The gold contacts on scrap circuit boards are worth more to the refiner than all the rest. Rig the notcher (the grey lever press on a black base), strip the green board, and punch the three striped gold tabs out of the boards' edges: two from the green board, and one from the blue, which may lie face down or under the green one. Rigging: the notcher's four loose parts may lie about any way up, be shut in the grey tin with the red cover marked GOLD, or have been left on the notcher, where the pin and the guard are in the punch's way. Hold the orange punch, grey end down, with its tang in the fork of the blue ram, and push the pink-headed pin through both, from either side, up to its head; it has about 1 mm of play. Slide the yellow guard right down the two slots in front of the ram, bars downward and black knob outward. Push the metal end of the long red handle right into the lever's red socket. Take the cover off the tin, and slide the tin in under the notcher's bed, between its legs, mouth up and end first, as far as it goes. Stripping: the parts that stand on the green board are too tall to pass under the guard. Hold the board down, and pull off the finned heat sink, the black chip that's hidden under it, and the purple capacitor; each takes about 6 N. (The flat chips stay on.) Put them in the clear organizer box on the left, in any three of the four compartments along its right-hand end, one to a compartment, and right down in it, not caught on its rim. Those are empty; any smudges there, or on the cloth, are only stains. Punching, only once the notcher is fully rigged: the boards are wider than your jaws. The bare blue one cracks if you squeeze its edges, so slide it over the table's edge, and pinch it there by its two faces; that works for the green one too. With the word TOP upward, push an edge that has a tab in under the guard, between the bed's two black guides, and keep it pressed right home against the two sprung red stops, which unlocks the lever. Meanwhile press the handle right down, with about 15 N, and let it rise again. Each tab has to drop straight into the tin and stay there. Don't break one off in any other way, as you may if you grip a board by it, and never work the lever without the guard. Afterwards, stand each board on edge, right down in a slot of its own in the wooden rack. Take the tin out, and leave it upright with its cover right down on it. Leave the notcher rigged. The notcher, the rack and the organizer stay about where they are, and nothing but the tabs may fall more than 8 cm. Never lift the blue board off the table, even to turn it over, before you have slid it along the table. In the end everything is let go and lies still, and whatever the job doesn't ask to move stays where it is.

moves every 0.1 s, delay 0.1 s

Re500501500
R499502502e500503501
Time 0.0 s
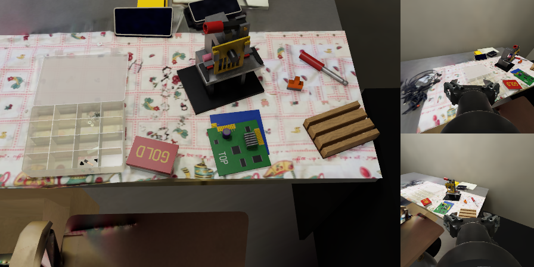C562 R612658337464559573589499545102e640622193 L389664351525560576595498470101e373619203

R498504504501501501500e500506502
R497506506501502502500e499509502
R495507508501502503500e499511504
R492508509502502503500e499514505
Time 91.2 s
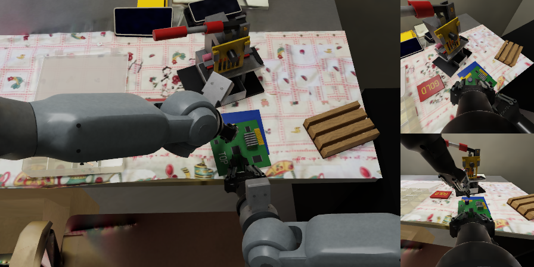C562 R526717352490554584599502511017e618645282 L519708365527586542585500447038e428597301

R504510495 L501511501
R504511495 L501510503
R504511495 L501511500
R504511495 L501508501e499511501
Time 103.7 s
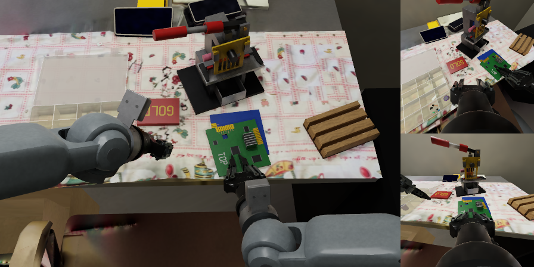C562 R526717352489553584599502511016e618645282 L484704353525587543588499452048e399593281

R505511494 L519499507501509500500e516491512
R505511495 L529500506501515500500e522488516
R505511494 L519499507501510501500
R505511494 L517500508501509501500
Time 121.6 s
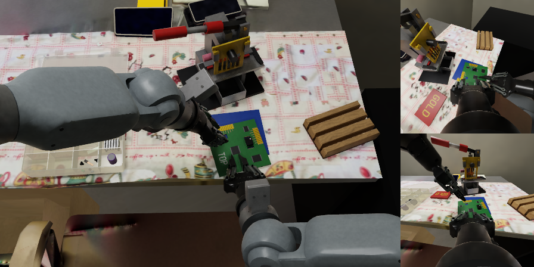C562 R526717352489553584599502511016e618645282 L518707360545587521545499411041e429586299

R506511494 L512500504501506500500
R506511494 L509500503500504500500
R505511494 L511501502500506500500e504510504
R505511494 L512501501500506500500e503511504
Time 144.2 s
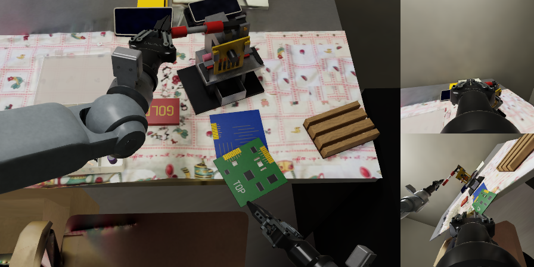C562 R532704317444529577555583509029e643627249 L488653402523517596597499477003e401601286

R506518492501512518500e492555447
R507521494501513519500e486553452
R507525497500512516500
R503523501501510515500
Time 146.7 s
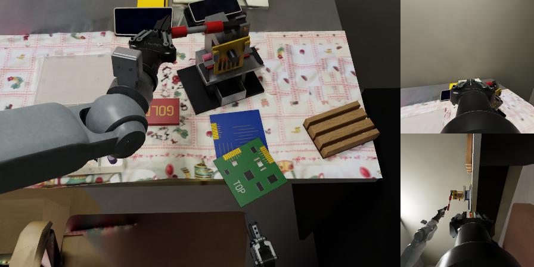C562 R532721317468494595500600507029e617673209 L488653402523517596597499477003e401601286

hold
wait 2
R500501510501499501500
R500501518
R501499516
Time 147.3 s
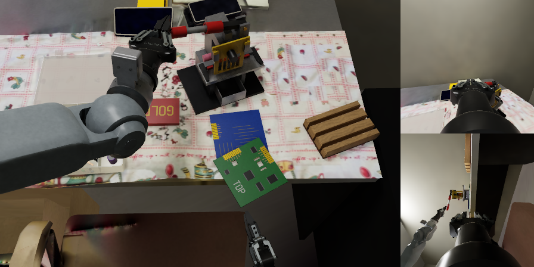C562 R531721319467493594499600507029e616674209 L488653402523517596597499477003e401601286

R498499512
R497499512500499501500e493505497
R497498513e493505496
R501500508
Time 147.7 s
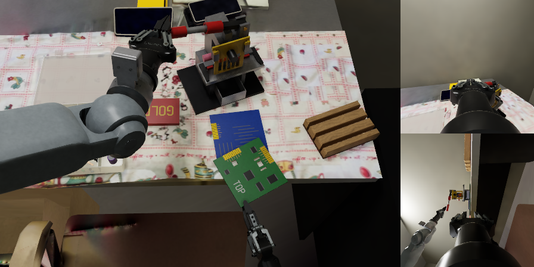C562 R530721324466492594498600507029e615675211 L488653402523517596597499477003e401601286

R499500505
R497498507
R497498508
R497498508
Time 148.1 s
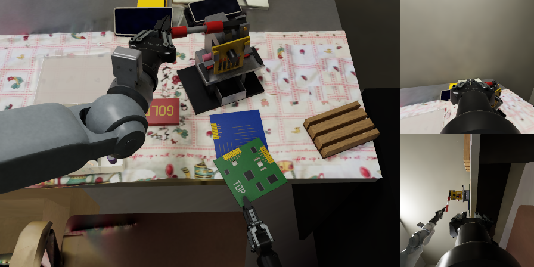C562 R530721326467493594498600507029e613677211 L488653402523517596597499477003e401601286

R498499507e494504497
R498498506e494503495
R501500503500501500471
R500500501500500500471
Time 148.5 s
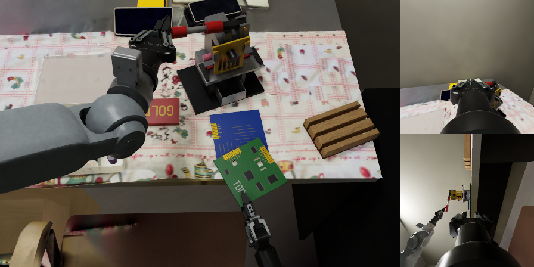C562 R529721329466492594498600507029e612678211 L488653402523517596597499477003e401601286

R500500500500500500483
hold
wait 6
R500488501
R500476502
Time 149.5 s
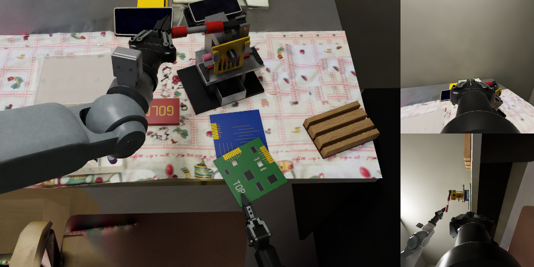C562 R529720329467493594498600507004e612678211 L488653402523517596597499477003e401601286

R500469517500502500497
R499469532499503500497
R499471537500504501497e492508508
R499475536500504501497e487511506
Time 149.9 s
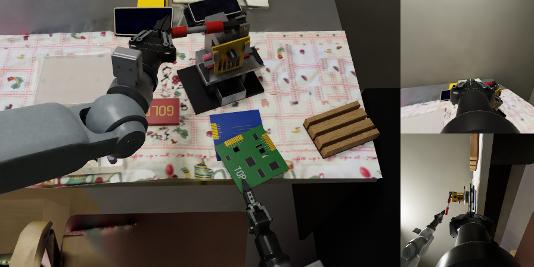C562 R530712337470496595499600504004e613677213 L488653402523517596597499477003e401601286

R498480534499504501497
R499478535500504501497
R499477535500504501497
R499480531500503501497
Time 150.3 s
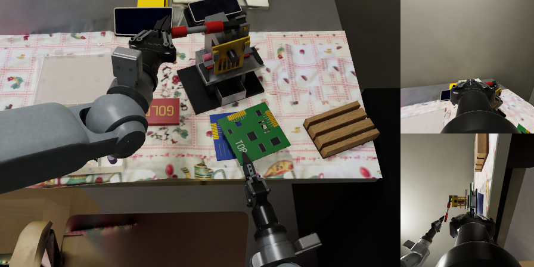C562 R530707349475499597499600501004e610680217 L488653402523517596597499477003e401601286

R498482527500502500497e483511507
R498486524500502500497e481512503
R499487520
R499491514
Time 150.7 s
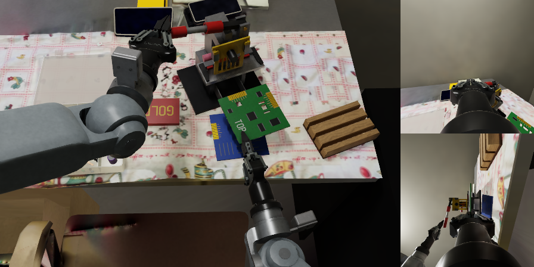C562 R529702360478501598499600498004e604684221 L488653402523517596597499477003e401601286

R497494511501501500497
R496497510e486508500
R496496510e485508499
R499498508
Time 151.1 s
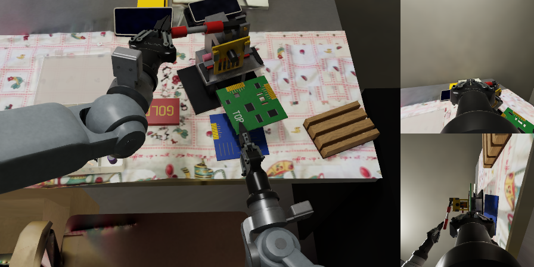C562 R528700365479501598499600499004e600687224 L488653402523517596597499477003e401601286

R498498507
R497496508
R496496508
R497497506e491504500
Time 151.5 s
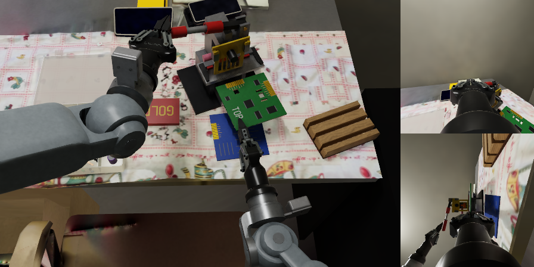C562 R527700368480501598499600499004e598688224 L488653402523517596597499477003e401601286

R498497503e492504497
R500498501
hold
R500498501
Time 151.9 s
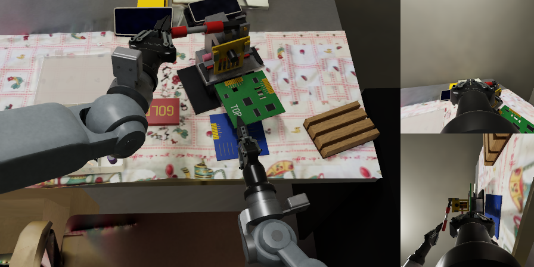C562 R527700369480501598499600499004e596689224 L488653402523517596597499477003e401601286

R500498501
R500497501
R499497500
R499497500
R499497501
R499497501
R499497500
R499497500
R500497501
R500497501
R499497500
R499497500
R499497501
R499497501
R499497500
R499497500
R499497500
R499497501
R499497501
R499497500
R499497500
R498497503
R497496506500499500497
R497495506
R497495506
R497497507
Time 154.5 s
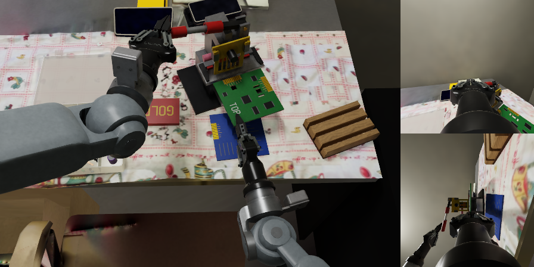C562 R526700371479501598499600498004e595689226 L488653402523517596597499477003e401601286

R497497507
R496497506
R496497507
R496498506
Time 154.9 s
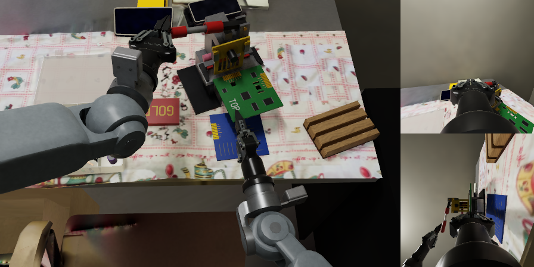C562 R526699373479501598499600499004e594689228 L488653402523517596597499477003e401601286

R496498506
R495498506
R496498506
R497498506
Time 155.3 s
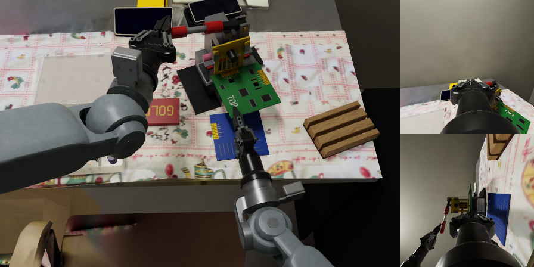C562 R525699375479501598499600499004e593690230 L488653402523517596597499477003e401601286

R497498507
R497499507
R497499507
R497498507
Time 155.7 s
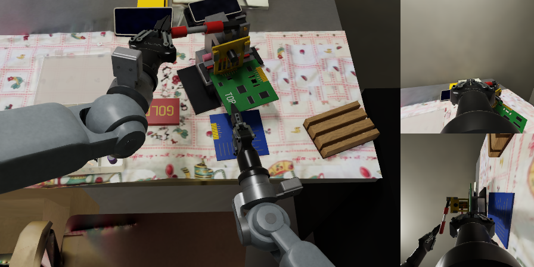C562 R524699378479501598499600499004e592690232 L488653402523517596597499477003e401601286

R497498506
R497499506
R497499507
R498499506
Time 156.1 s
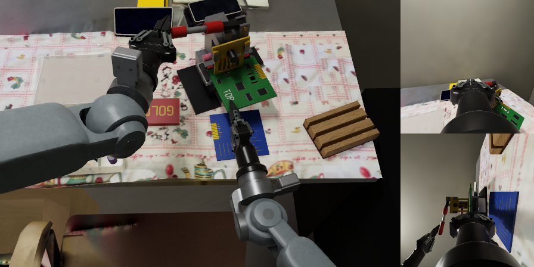C562 R523699380479501598499600499004e590691234 L488653402523517596597499477003e401601286

R498499505
R498499504
R498499504
R498499504
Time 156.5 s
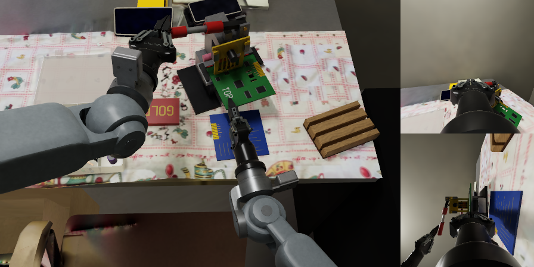C562 R522700381479501598499600499004e590691235 L488653402523517596597499477003e401601286

R498499505
R499499504
R500500500
hold
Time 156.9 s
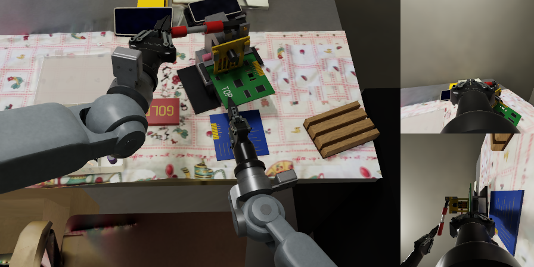C562 R522700382479501598499600499004e589691235 L488653402523517596597499477003e402602286

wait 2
R500500501 L500510500
R499500502 L500521500
L500530499
L499530500
L499526500
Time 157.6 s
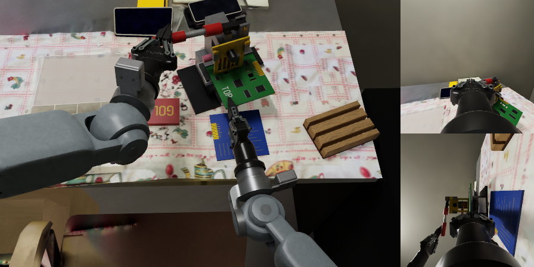C562 R522700382479501598499600499004e589691235 L488660402523517596597498477003e403605287

L499522500
L500519500
L500520499
L500522498
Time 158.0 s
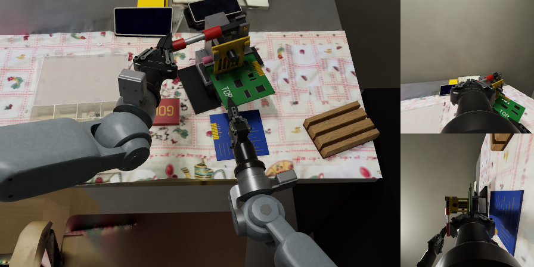C562 R522700382479501598499600499004e589691235 L488666402523516596597498477003e404609289

L500525497
L499527496497500502500
L499524495496500502500
L499511498
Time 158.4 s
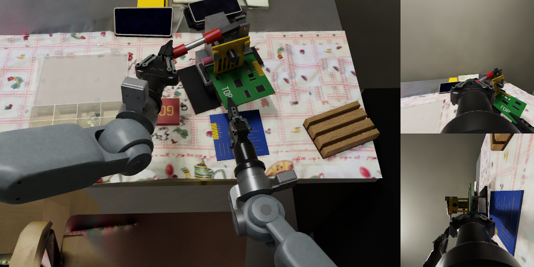C562 R522700382479501598499600499004e589691235 L488673402523517596597499477002e406612290

L500507500
L501509500
L501511499
Re503498504 L501511499
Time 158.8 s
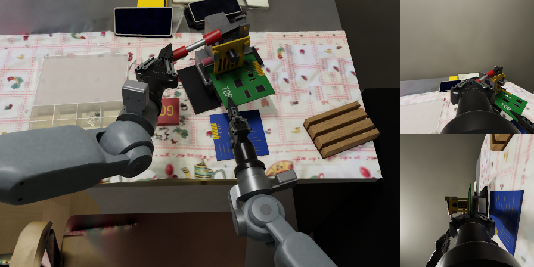C562 R522700382479501598499600499004e589691236 L488674402523517596597499477002e406613290

Re503498504 L501511498
R500499502 L501511497
L501511496
L501511496
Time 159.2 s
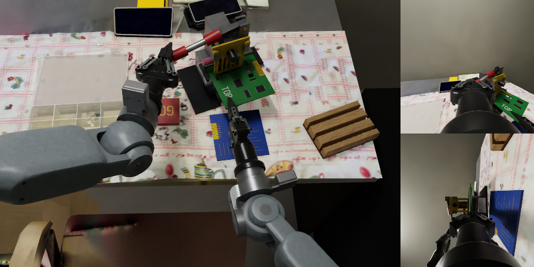C562 R522700382479501598499600499004e590691236 L488674403522516596597499477002e406613290

L501510496
L501510496
L501511497
L501511497
L501498496
L501485496
L501472497
L501464499
L501464499
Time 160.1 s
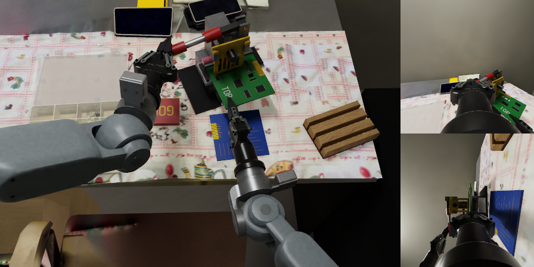C562 R522700382479501598499600499004e590691236 L488669402523518596597499477002e405610289

L501464498
L501465498
R503498494 L501480499
R506498486 L500495499
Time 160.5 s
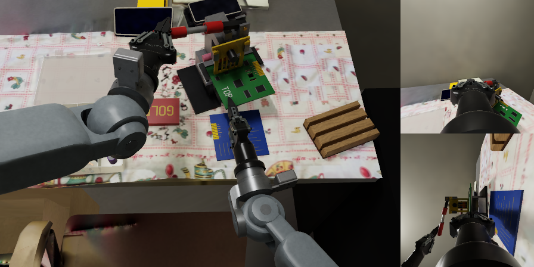C562 R522700382479501598499600499004e590690235 L488653402523518596597499477002e402602286

R510498475 L499502499
R512499470
R507499469500497500497
R501498469500493500497
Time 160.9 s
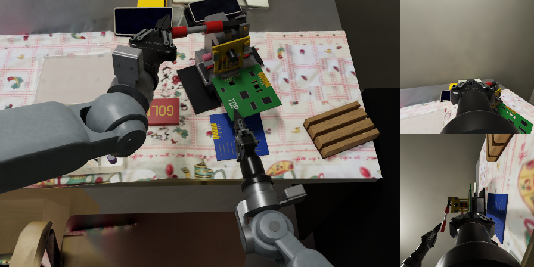C562 R525700373479501598499600499004e595689229 L488652402523517596597499477002e402602286

R491494472501487500497
R484493475501483500497
R483494477502483500497
R482495477501483500497e521486500
